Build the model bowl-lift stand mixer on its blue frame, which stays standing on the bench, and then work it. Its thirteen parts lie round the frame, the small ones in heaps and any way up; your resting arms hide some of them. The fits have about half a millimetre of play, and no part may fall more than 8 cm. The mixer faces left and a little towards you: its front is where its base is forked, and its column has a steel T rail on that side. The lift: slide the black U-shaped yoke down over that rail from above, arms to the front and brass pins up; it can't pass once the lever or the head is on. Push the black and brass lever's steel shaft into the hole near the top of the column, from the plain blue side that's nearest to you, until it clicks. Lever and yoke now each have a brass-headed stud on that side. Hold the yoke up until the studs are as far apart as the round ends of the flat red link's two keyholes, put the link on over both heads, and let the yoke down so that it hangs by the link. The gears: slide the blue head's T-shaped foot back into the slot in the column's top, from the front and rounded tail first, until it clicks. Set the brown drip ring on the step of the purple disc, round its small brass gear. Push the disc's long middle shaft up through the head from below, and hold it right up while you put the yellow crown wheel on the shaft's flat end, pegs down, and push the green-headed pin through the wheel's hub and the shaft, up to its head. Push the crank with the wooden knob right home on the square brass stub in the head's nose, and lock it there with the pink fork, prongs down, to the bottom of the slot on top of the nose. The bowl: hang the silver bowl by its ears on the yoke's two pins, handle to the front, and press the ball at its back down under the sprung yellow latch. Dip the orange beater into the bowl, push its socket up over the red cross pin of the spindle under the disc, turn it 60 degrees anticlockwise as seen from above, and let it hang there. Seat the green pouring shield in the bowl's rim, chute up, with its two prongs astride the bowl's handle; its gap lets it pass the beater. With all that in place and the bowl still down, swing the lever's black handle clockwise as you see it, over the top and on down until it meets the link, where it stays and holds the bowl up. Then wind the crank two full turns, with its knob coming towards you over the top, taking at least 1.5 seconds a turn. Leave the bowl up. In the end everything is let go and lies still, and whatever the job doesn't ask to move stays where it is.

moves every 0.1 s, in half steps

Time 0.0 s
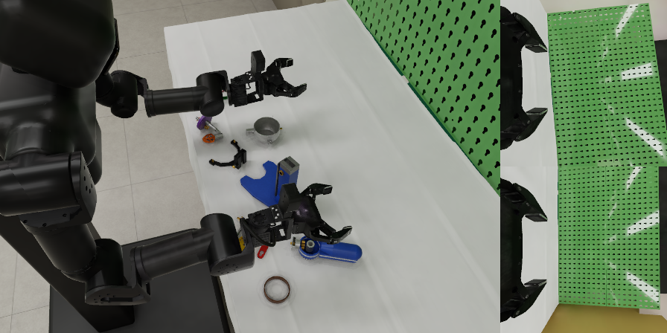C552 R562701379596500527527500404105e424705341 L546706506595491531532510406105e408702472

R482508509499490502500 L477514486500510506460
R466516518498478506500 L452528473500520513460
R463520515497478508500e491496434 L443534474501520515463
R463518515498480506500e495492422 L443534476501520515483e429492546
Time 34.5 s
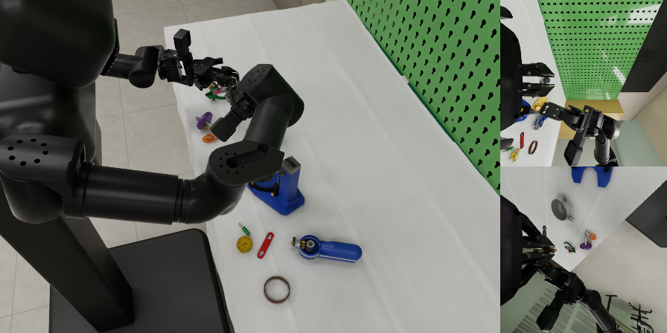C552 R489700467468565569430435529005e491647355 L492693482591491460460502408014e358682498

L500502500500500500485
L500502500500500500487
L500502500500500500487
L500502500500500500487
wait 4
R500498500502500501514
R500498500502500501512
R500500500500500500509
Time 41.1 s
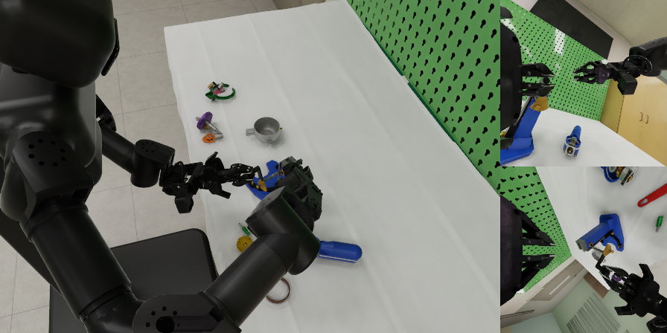C552 R533693402516541590431440540016e471650293 L504711409595472489523591466014e379706458

L508510494503498497490e530502519
L504504493506500496490
hold
hold
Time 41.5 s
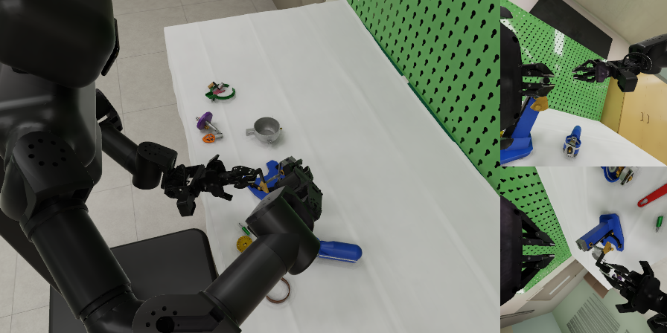C552 R533693402516541590431440540016e471650293 L505712408595470488525591468014e382706459

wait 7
L501504504499500502490
L499508508499500504490
L500506506
Le502500511
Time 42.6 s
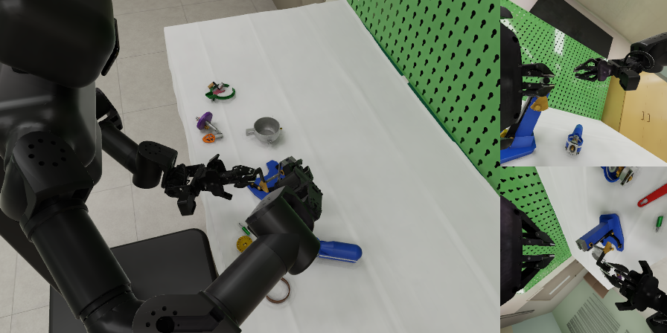C552 R533693402516541590431440540016e471650293 L505713410595472489523592468014e382706460

Le503500510
L500496500
L500496500
hold
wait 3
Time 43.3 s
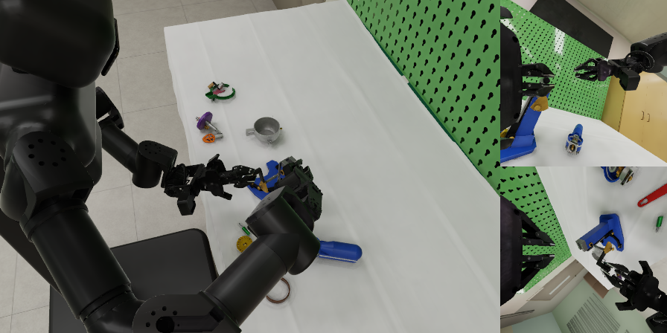C552 R533693402516541590431440540016e471650293 L505713410595472489523592468014e383706462

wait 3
L502500501
hold
L504500501
L507500504e519500519
L510500508e522500522
L513496506
L513498506
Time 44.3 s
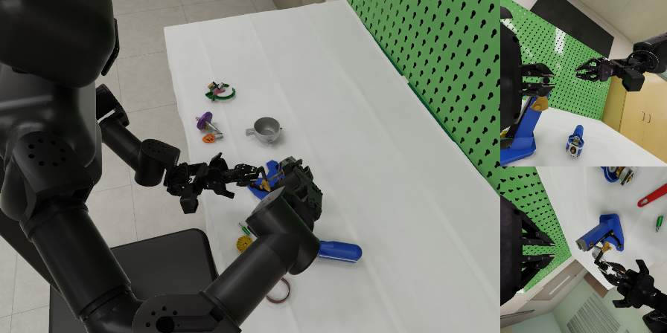C552 R533693402516541590431440540016e471650293 L507713411595472489523592467014e386706464

L507500504
L503502503
L501502503
L501502503
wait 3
L511502510
L521502518
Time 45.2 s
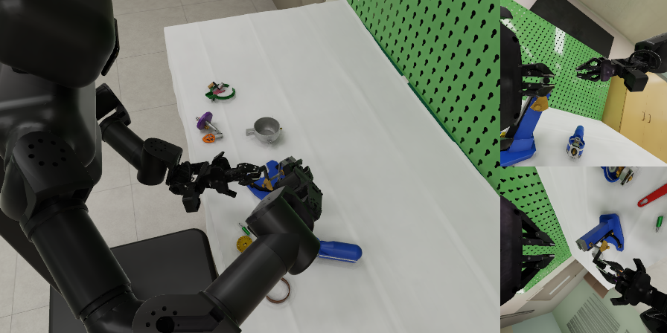C552 R533693402516541590431440540016e471650293 L508713412595472488523592467014e387706465

L528500522
L527500520
L517500512
L513500511e519496517
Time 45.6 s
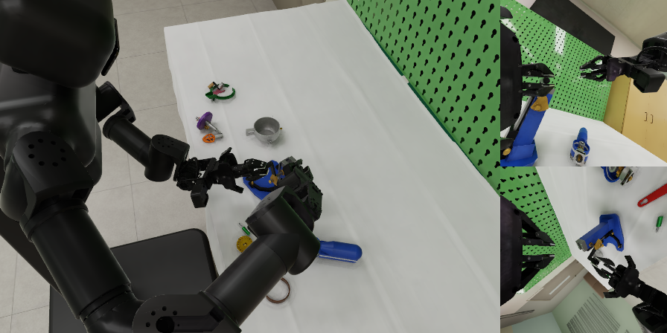C552 R533693402516541590431440540016e471650293 L513713415595472489523592467014e390706466

L515502512e523496520
L515500512
L508500507
L509500505
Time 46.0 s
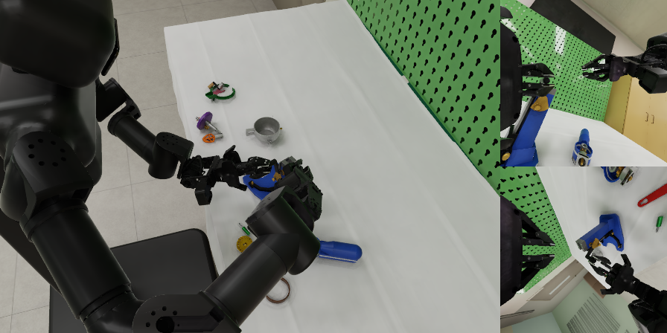C552 R533693402516541590431440540016e471650293 L515713417595472488523592468014e393705469

L512502508
L510500508
L510500508
L510500508
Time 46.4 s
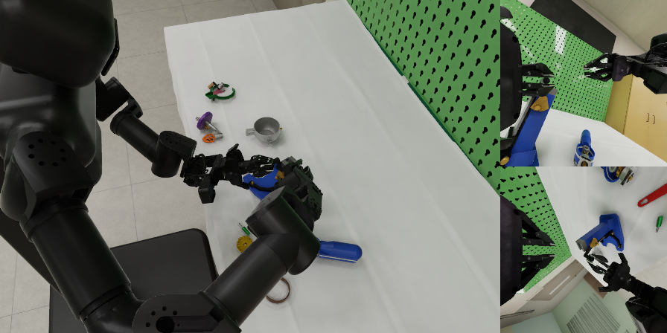C552 R533693402516541590431440540016e471650293 L517713419595472488523592467014e394705469

L507500504
L504500506e509498510
L502502505e509498510
L502502505
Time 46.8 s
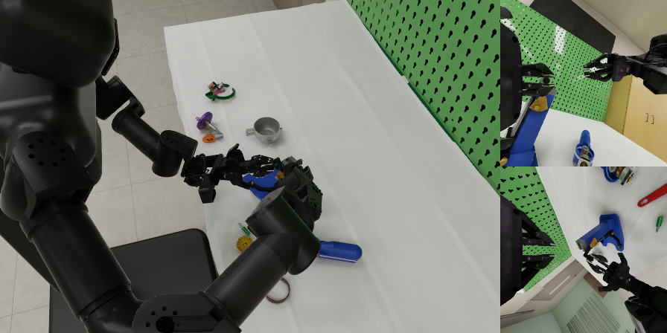C552 R533693402516541590431440540016e471650293 L517713418595471488523592467014e396705470

L502502505
L502502505
L502502505
L502502505
L502502505
L502502505
L502502505
L502502505
L502502505
L501500504
L501500503
L501500503500500500518
L501500503500500500518
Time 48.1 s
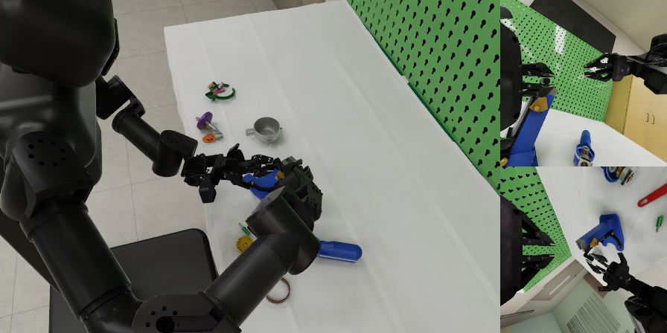C552 R533693402516541590431440540016e471650293 L518713419595472488523592467021e396705470

L500500500500500500515
L498502495
L498502495
L498502495
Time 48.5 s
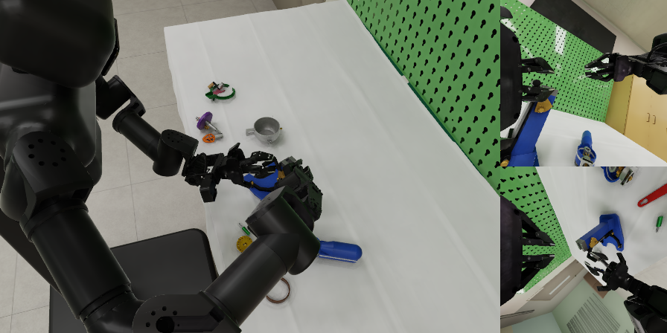C552 R533693402516541590431440540016e471650293 L518713419595472488523592468030e396705471

L498500495
L479506499
L463512502
L470512502
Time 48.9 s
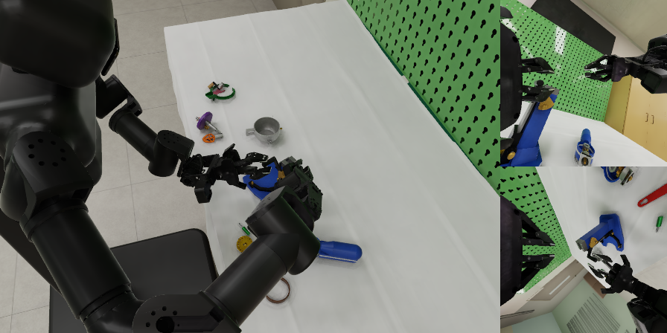C552 R533693402516541590431440540016e471650293 L514714419595472488523592467030e393704471

L473508504
L473506504
L473510504
L478508503
